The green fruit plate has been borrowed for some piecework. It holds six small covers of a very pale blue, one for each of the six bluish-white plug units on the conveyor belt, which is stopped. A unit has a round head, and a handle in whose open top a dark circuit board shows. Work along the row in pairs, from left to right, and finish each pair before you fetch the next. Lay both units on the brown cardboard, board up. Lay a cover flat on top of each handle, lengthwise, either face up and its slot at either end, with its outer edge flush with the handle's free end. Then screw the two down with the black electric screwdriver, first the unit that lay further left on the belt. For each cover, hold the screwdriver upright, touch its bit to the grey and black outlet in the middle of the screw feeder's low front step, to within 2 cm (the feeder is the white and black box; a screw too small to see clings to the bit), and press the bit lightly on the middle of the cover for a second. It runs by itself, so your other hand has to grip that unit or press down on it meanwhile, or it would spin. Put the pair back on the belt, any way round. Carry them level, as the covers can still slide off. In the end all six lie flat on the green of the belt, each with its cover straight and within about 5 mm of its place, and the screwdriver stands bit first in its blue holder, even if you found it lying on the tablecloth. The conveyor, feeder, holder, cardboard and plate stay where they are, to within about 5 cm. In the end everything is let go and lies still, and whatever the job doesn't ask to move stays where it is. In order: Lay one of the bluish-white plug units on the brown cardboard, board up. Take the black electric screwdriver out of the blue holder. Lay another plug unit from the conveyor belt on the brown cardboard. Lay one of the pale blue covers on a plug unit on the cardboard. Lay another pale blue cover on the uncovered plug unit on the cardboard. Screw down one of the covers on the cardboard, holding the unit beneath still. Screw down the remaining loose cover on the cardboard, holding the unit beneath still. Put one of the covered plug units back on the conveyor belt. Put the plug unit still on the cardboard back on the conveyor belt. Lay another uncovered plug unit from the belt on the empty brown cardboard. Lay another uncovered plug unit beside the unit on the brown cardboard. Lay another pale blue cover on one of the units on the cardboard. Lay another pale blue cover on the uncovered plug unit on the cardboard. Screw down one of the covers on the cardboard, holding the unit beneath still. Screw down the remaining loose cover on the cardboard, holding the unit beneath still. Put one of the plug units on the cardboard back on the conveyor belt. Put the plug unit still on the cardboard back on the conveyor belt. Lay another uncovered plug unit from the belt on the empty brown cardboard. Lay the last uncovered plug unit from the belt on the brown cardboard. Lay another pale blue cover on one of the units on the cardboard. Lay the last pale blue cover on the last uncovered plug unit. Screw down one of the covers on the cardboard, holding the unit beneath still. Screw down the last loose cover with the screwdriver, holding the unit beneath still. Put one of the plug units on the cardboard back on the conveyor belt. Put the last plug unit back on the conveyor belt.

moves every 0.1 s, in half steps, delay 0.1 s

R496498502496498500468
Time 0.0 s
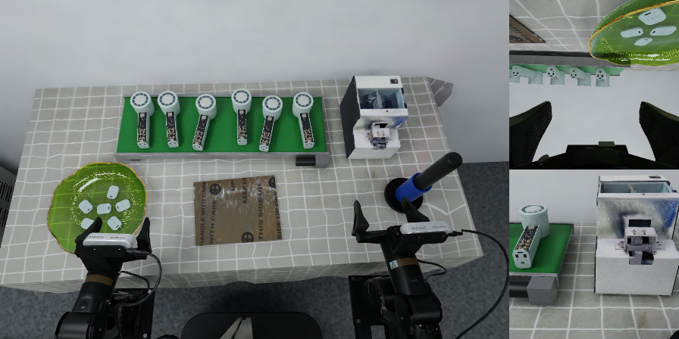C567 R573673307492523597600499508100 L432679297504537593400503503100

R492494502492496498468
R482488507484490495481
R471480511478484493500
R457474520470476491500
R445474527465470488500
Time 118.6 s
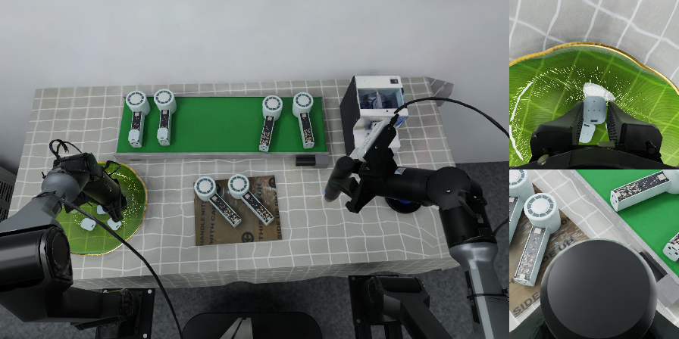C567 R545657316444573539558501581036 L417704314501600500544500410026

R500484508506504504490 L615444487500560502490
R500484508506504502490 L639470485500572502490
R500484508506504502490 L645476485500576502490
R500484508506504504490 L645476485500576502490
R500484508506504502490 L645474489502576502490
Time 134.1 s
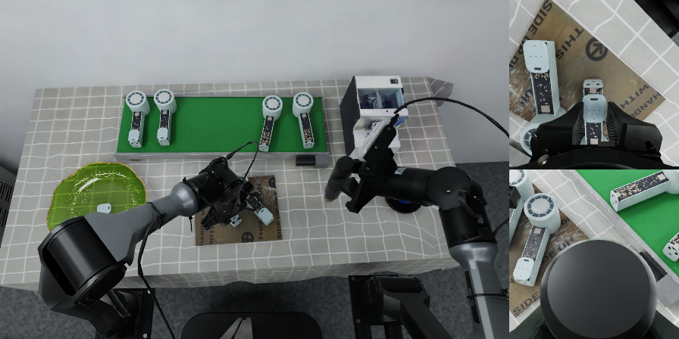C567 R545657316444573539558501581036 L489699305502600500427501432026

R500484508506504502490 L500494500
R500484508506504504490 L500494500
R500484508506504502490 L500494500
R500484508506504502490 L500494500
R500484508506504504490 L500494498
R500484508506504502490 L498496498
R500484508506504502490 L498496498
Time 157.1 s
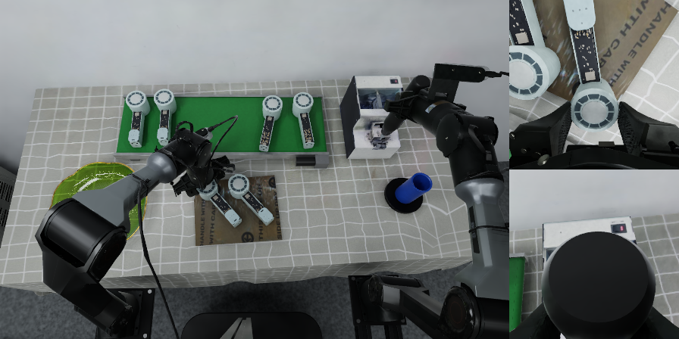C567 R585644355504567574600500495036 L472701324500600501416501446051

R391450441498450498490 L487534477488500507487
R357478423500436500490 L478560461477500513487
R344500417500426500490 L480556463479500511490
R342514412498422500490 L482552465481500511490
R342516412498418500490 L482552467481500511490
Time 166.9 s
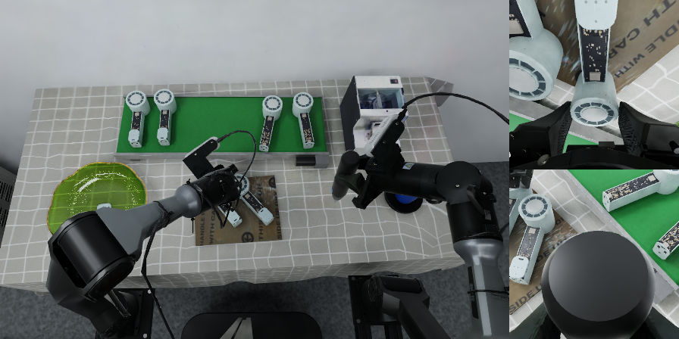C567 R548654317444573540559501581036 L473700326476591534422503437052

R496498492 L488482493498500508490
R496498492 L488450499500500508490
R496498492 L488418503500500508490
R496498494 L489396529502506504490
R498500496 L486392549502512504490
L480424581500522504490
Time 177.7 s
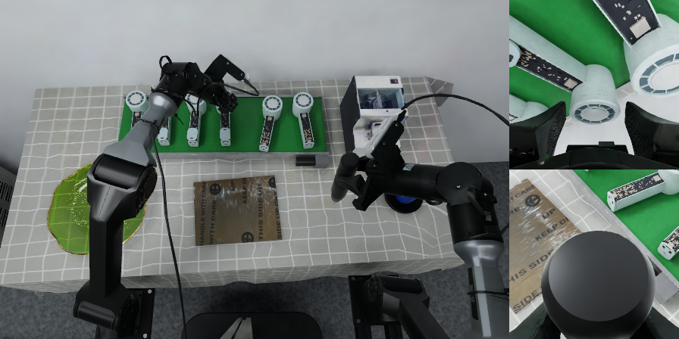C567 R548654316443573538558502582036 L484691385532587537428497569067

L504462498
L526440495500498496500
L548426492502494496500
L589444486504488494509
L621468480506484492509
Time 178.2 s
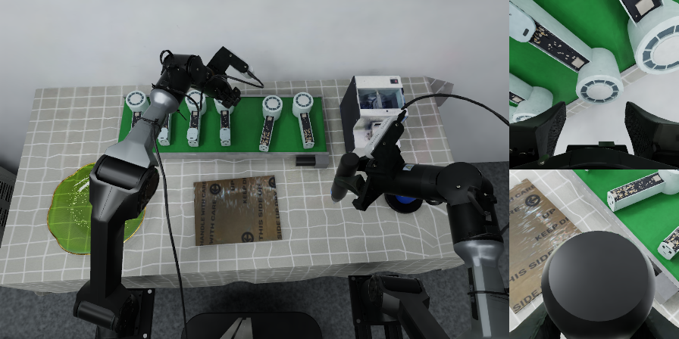C567 R548654316443573538558502582036 L488684385532586539426498567069

L631490478506482490500
L629498484506480490500
L602498493508482492500
L578494498508484492500
L544492502506490494500
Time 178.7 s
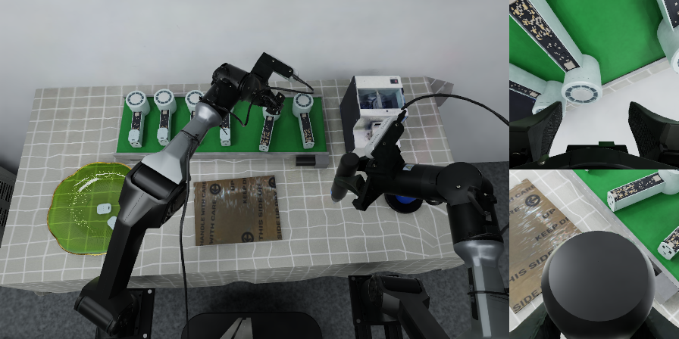C567 R548654316443573538558502582036 L513682380531584545420498559075

L520492507504494496500
L504490508
L500492506
L500494504
L500494504
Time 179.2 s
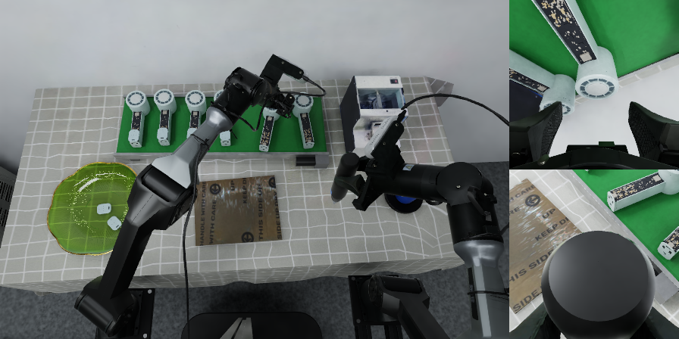C567 R548654316443573538558502582036 L518682380531583547418498557075

L500494504
L500494504
L500494504
L500494504
L502494504
L500494504
L500496502
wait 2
L500520502
L500540502
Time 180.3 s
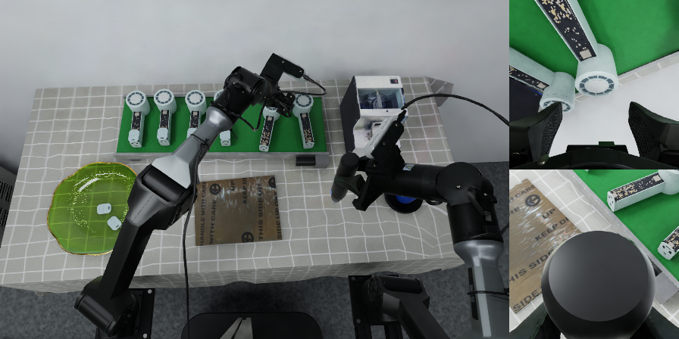C567 R548654316443573538558502582036 L518682381531582548418498557075

L500552502
L502552504
L504536504
L504524504
L502516502
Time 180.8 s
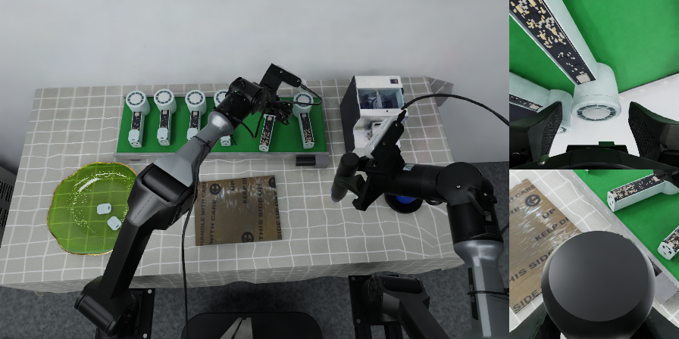C567 R548654316443573538558502582036 L517691381530583547417498556075

L502510500
L502504500500500500462
L502500500500500500462
L500500500500500498477
L500502500500500498487
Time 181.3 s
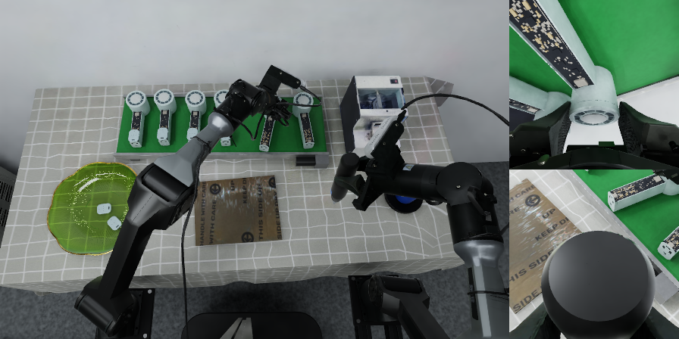C567 R548654316443573538558502582036 L517692381531582548417498556052

L502502500500500500487
L502502498500500500487
L500482498
L500462498
L486452465500484498490
L473446433500468498490
L461460396502448496490
L460472376504438494490
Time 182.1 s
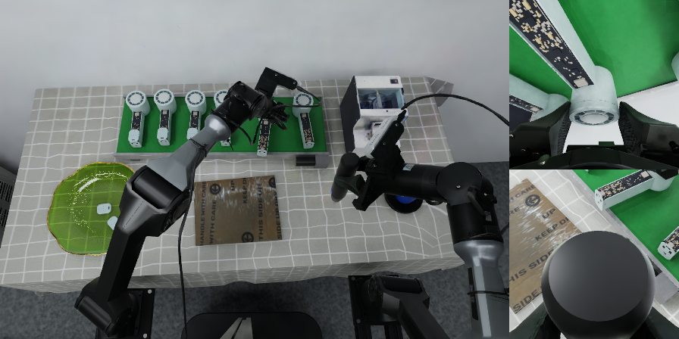C567 R548654316443573538558502582036 L512688374523584549411497546052

L456484364506432492490
L450492362506430492490
L446498363506430492490
L440504363504430494490
L442520375502438496490
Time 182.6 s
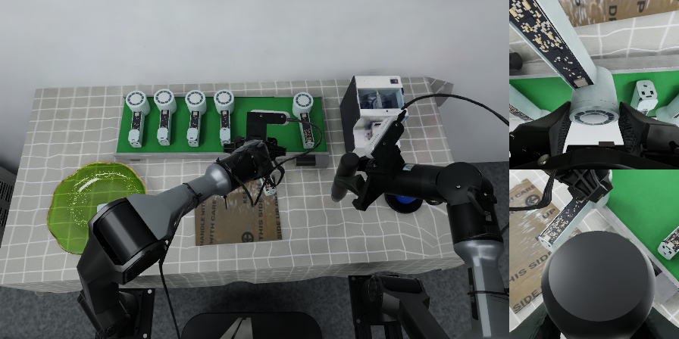C567 R548654316443573538558502582036 L503687345499583556400498501052

L445534389502444498490
L459546426502462500490
L472548455502476500490
L483542481502488500490
L492540494
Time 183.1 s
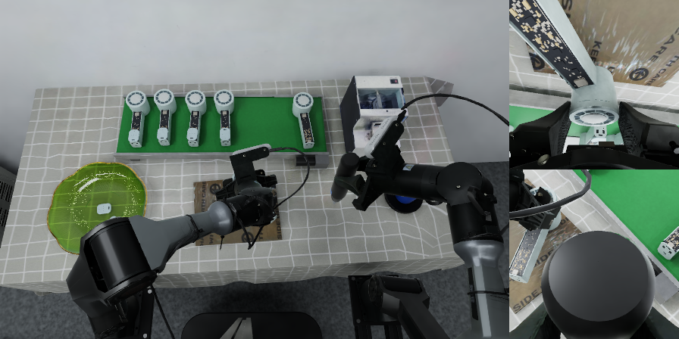C567 R548654316443573538558502582036 L495695327483583554404500471052

L498534498
L500526498
L500516498
L498508498
L498504498
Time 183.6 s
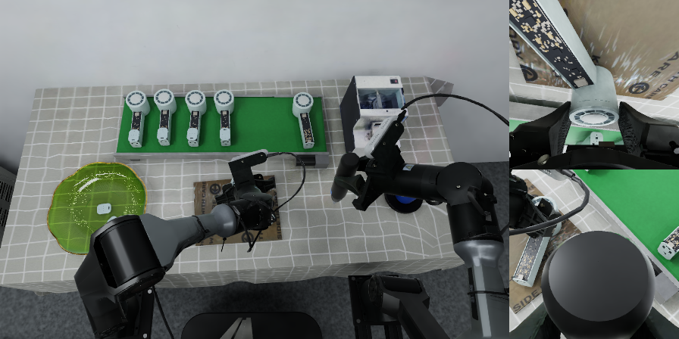C567 R548654316443573538558502582036 L495700326483583554405501469052

L498502498
L498502498500502502517
L498502498500502502517
L498502498500502502511
L498502498
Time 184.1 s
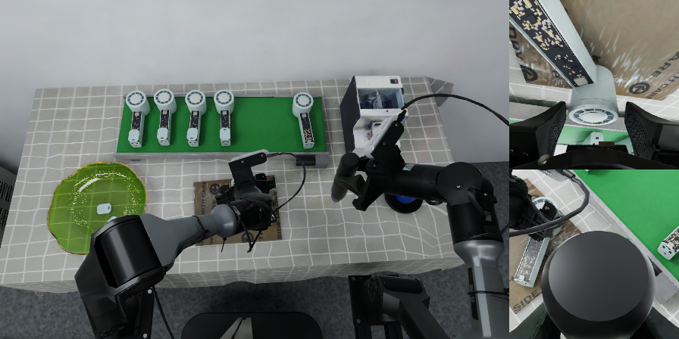C567 R548654316443573538558502582036 L495700327483582554405501469067

L496480498
L496456498
L511432519504512504500
L526418539506522504500
L551432574512540507513
L565452597514552507513
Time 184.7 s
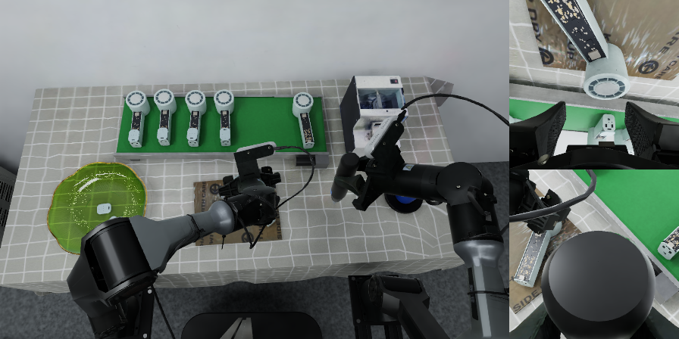C567 R548654316443573538558502582036 L499691330488581558402501478070

L579466612516562505506
L589476618518568505500
L593474619518570503500
L593472619518570501500
L593472617518570497500
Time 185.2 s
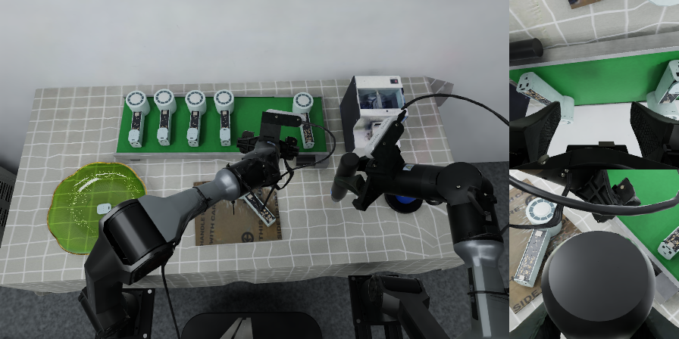C567 R548654316443573538558502582036 L515684354513574566402498521079

L593472615518570495500
L591472610516568495500
L587474606516566493500
L572480584512556493500
L555488563508546496500
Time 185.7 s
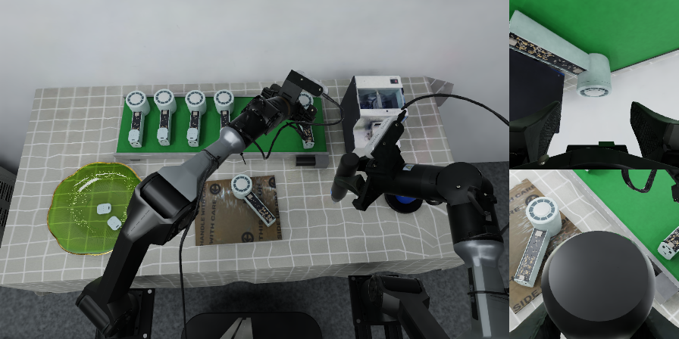C567 R548654316443573538558502582036 L534680378546566559422498562079

L531498529502528500500
L512500507500514500500
L502500496498506500500
L502496498
L502496498
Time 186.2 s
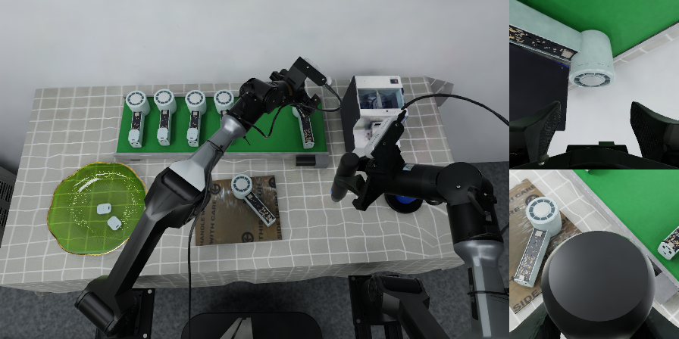C567 R548654316443573538558502582036 L539680384554565553432497573079

L504496498
L504496498
L502496498
L502496498
L502496496
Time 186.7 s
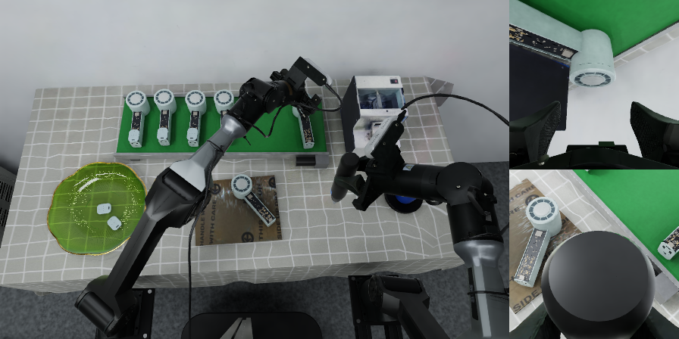C567 R548654316443573538558502582036 L539680384554565553432497573079

L502496496
L502498498
L502496498
L502496498
L502496496
L502496496
L502496498
L502494498
L502494498
L504494496
L502494498
L502494498
L502494498
L502494498
L502494498
L504516498
L504538498
L504550500
